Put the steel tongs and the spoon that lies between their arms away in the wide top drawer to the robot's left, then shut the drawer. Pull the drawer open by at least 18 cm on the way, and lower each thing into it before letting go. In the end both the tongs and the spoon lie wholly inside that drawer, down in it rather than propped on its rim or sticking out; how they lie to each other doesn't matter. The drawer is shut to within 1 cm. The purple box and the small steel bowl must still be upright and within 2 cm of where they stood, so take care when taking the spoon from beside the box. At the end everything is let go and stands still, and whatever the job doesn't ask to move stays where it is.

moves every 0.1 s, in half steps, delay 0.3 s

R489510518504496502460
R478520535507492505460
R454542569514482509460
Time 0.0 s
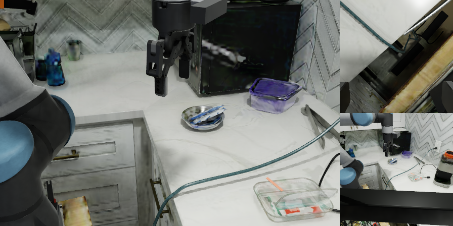C528 R502567401500600502451502413085

R439556591518476514460
R426568610522472516474
R425570611522472516483
R422572614523472514492
R423570613523472517500
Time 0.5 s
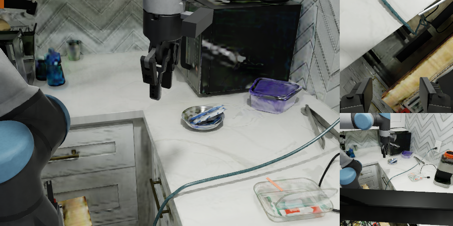C528 R493575417492599512463508407036

R423572613523472517500
R423576610523470517500
R419580605524470516500
R418584601523470517500
R419588595523470517500
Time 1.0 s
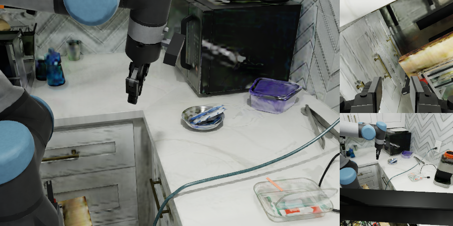C528 R476591442477594526482523404028

R419592593523470517500
R418596585519476515500
R417600581516480512500
R417606573512482511500
R416610568514482509500
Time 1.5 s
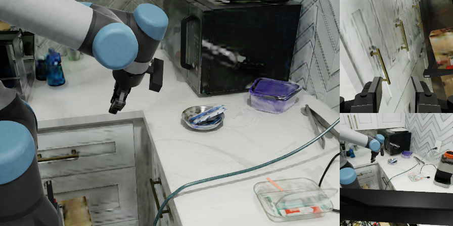C528 R459610465459584536500539408028

R417614560512482511500
R417616554513482512500
R417618551513482512500
R416620550513482512500
R419616547512482511500
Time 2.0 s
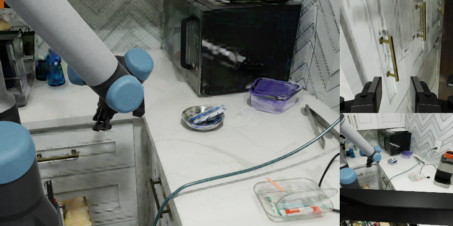C528 R443632479449577538509548413028

R422612545512482511500
R441584533509488508500
R455562524507492505500
R478528509
R487514503
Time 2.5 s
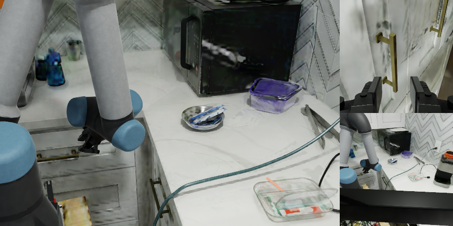C528 R426658491438569538516558420028

R497500497
R496500498
R497500497
R497500497
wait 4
R485512508
R471522515
R450538528
R441546533
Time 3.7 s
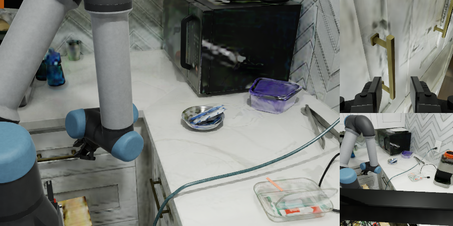C528 R422664493436567538517560422028

R444548533
R453544525
R465536520498500501491
R469532516498498501491
R476524515500498500491
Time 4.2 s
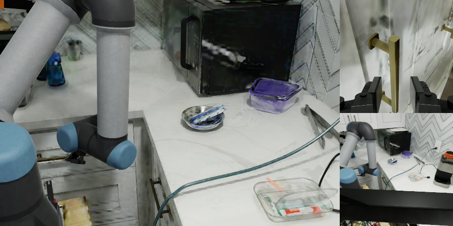C528 R411673500436567538517560422028

R479522513
R488514508
R494508502
hold
hold
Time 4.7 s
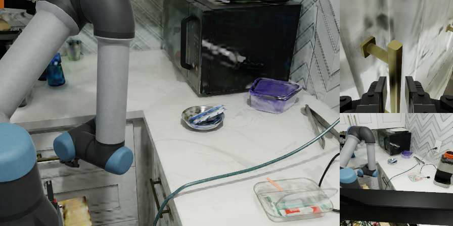C528 R406678502436567537518560422019

R502500485
R506500471
R512500438
R518502418
R524502397
R524502394
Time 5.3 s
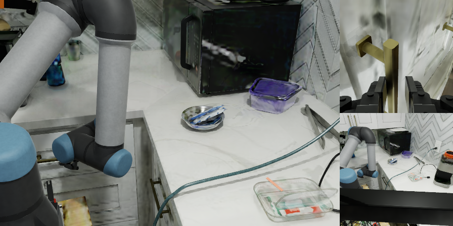C528 R406678498436567537518560422019

R523502392
R523502392
R524502394
R522502395
R517502419
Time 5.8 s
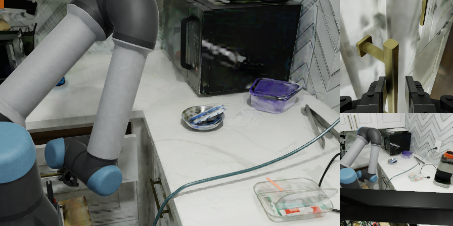C528 R412678475436567537518561422019

R509500441
R505500463
R505500469
R503500482
R501500492
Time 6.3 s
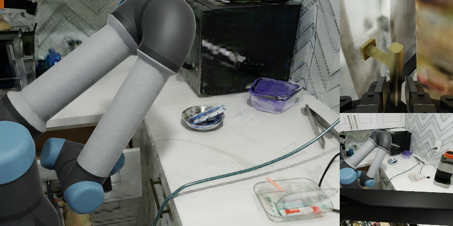C528 R416678458436567537518560422019

hold
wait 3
R507488496
R517476495
R536456490497502500500
R549444486
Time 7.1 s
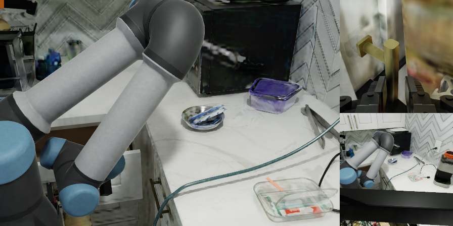C528 R416678455436567537518560422019

R571422496483502493500
R586410510471502485500
R599394522460504482500
R601392521460504482500
R602388522468518488527
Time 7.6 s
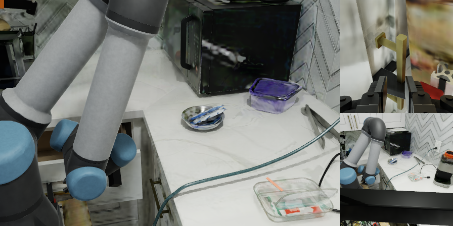C528 R428664454438572531519552416019

R602390525478532493527
R603388527487544498527
R603388527489544496515
R606390524489544496500
R609394524487546498500
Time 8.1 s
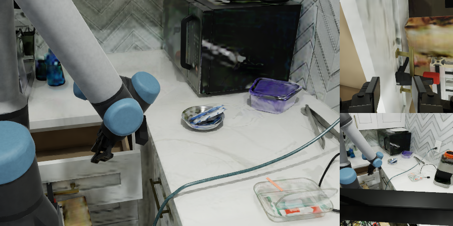C528 R451640459448582522506529405044

R617404525487546498500
R624412526487546498500
R634428526489544496500
R639440525489544496500
R644456525489542496500
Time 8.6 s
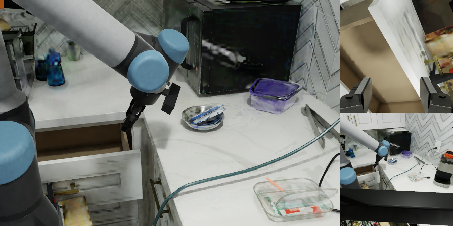C528 R476617465459586530472520406046

R647466525487540498500
R650480525489538499500
R652486524489538499500
R652494521490538498500
R652496521490536498500
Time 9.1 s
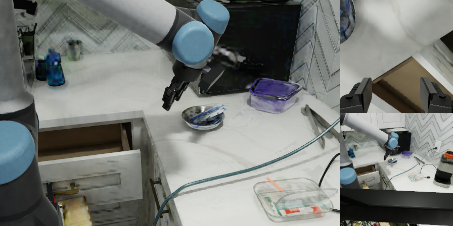C528 R508607470471590534444512418046

R653498523490536498500
R653496523490536498500
R653496523490538498500
R652496521490538498500
R652498521489536499500
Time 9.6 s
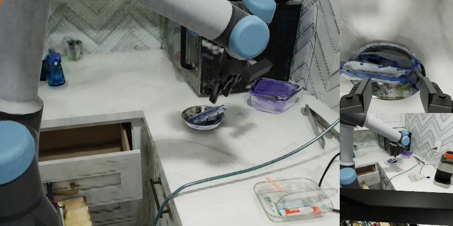C528 R542606476482593533423507437046

R653498520489536499500
R652498521490536498500
R650498522490538498500
R652498521490536498500
R650500522489536499500
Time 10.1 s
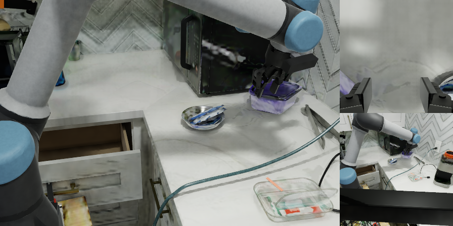C528 R576605481492595529408504461046

R642506522490534498500
R633514524490534498500
R612538524494520500500
R596552525497510500500
R567558521
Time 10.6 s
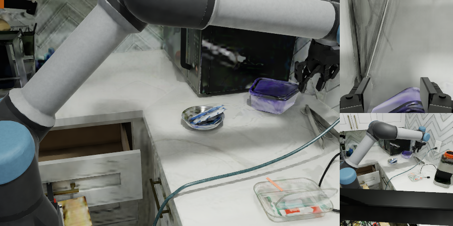C528 R609606485501597522401504488046

R550548517
R524528509
R510514505
hold
hold
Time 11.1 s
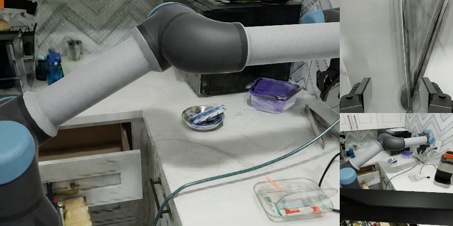C528 R625616490502598521400504492046

hold
hold
R488514508498502501500
R477528513497506503500
R465544520494510505500
R460546524494512505500
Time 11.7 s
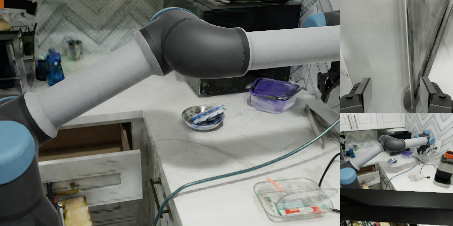C528 R625617490502598521400503492046

R469546522495508504500
R481542514
R495534510
R497538508
R498534507
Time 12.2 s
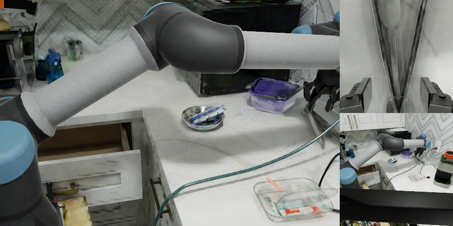C528 R618628494499599517400500499046

R500532506
R500520503
R498512501
hold
hold
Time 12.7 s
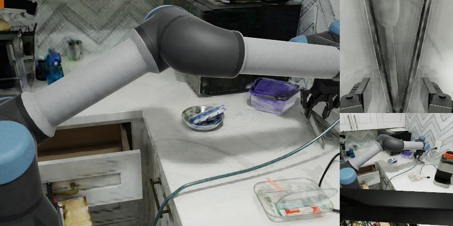C528 R617634496500599517400500499046

hold
hold
R500498500500500500460
R500498500500500500460
R500498500500500500460
